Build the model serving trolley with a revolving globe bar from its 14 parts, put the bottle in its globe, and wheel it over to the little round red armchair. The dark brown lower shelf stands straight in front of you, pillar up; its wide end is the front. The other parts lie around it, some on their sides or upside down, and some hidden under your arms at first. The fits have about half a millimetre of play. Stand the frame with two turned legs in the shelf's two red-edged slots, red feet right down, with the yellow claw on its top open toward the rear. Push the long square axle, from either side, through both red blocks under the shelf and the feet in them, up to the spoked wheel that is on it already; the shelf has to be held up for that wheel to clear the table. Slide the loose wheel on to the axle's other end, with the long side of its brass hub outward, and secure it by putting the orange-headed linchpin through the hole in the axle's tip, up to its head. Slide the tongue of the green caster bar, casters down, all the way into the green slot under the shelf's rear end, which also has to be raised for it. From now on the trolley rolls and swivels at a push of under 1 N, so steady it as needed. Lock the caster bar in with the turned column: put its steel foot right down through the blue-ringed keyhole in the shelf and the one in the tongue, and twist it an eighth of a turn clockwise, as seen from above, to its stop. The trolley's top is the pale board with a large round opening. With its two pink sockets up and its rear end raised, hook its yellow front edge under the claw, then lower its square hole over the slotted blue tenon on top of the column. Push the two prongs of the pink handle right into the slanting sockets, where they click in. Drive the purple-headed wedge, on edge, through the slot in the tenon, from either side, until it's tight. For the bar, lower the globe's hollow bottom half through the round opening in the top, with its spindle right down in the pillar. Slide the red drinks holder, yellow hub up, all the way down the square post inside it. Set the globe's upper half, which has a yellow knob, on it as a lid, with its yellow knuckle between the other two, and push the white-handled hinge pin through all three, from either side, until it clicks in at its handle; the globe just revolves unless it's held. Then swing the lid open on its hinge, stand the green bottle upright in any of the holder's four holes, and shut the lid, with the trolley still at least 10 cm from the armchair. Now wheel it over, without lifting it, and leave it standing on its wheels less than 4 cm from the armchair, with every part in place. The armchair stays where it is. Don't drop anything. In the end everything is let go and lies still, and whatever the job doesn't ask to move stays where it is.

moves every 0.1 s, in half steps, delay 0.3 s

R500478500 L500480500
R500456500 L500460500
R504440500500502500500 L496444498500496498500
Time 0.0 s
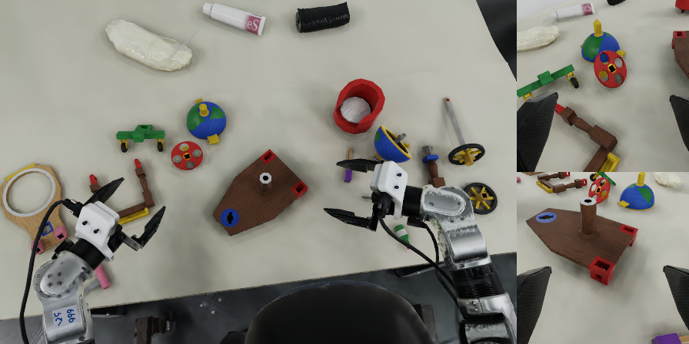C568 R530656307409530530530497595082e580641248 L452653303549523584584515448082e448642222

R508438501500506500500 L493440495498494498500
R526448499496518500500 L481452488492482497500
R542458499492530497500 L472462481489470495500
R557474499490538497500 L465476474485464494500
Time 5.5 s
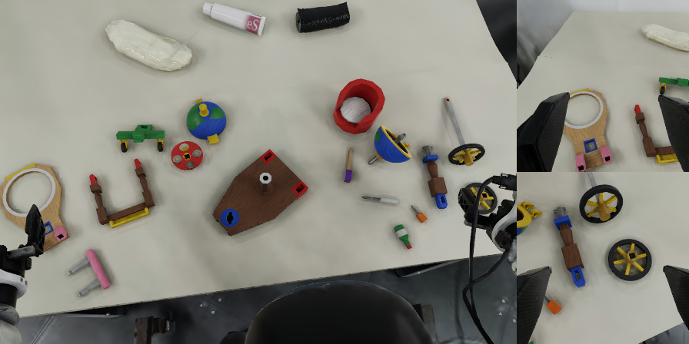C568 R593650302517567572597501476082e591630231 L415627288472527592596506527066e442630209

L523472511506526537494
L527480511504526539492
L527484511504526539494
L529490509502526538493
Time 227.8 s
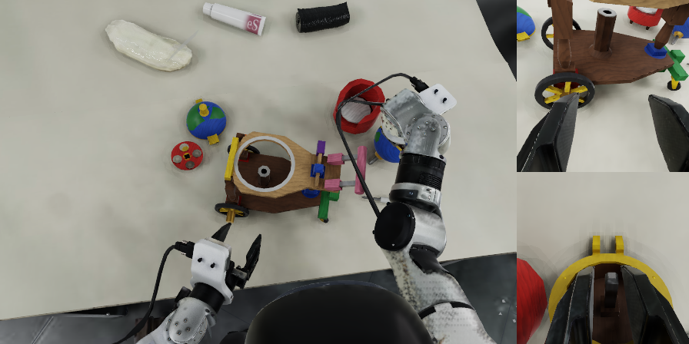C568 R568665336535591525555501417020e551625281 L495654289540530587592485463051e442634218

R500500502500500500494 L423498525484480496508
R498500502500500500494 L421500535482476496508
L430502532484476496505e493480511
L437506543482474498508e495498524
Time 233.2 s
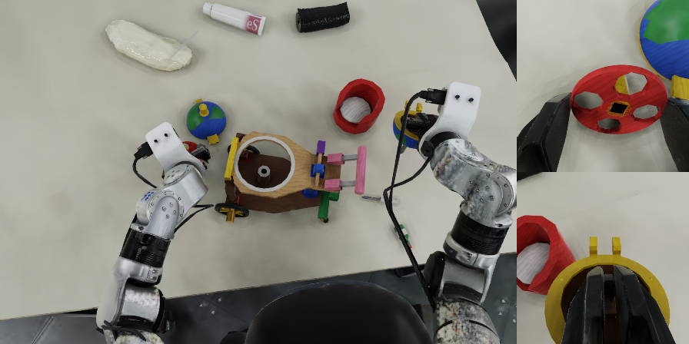C568 R568646338503558582599512488008e570637266 L465671330483574565586480546060e457636257

R458434495526466499494
R457432493525470497494
R465446492518478500494
R465446490516484500494
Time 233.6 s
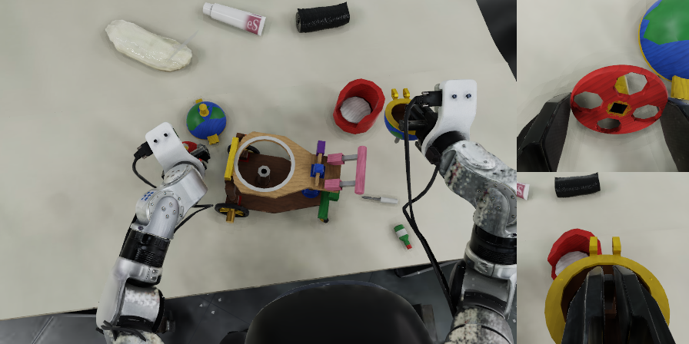C568 R561638338484546587599508514008e577635264 L465671330483574565586480546060e457636257

R457444489514486502494
R447440486514486500494
R469464490508492501494e503486506
R467472488506496503494e501490506
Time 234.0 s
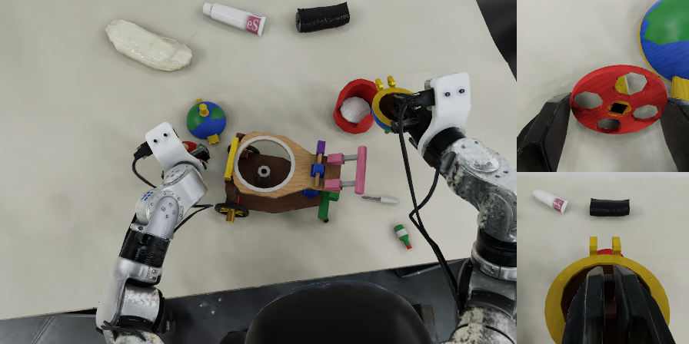C568 R552629336471537588595504530008e578633264 L465671330483574565586480546060e457636257

R455468485505498505494
R438460481507494507494
R463474486504496502494
R465484486e493492511
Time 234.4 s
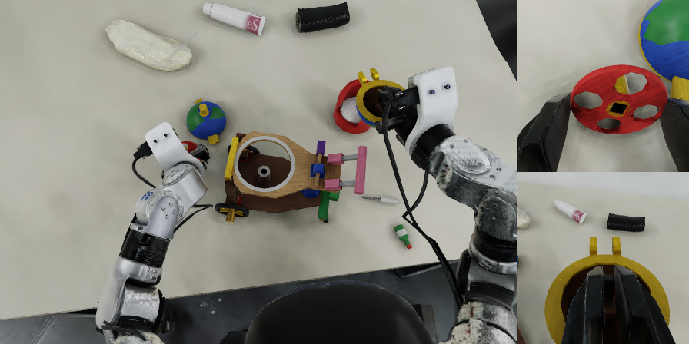C568 R543622334465533588593501537008e577630268 L465671330483574565586480546060e457636257

R454484483502502502494e486492515
R432478476503500506494
R459482485501502508494
R459490485499502506494
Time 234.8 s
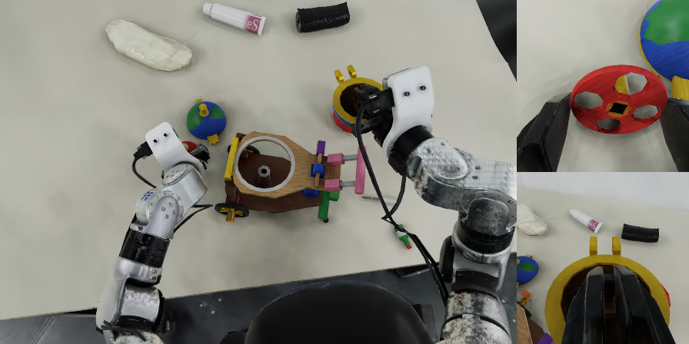C568 R533618331462531587592498540008e571630272 L465671330483574565586480546060e457636257

R454494483499506506494
R433494474499502506494e458502515
R461496485499504506494e477500507
R464506484
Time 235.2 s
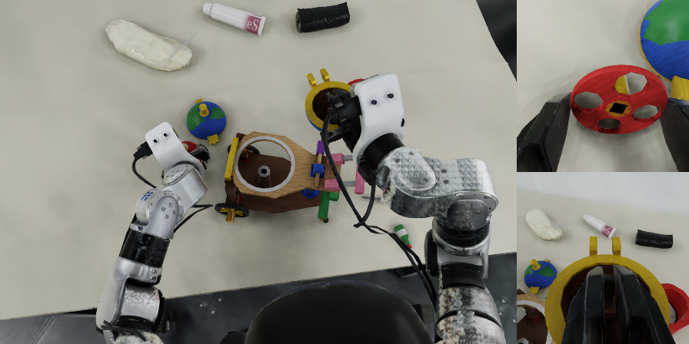C568 R522615327461529587591499541008e566629275 L465671330483574565586480546060e457636257

R460510483499504506494
R454510481
R469508488502506502494
R484504496
